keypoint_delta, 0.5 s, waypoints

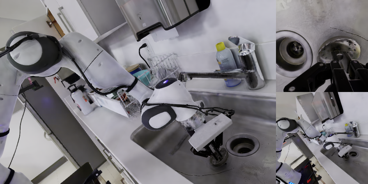R 44 529 523, 14 99 -3, -96 13 -25, 16. Camera 422, -17 31 93, 88 47 0

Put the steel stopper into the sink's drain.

R505502501488500503518497511
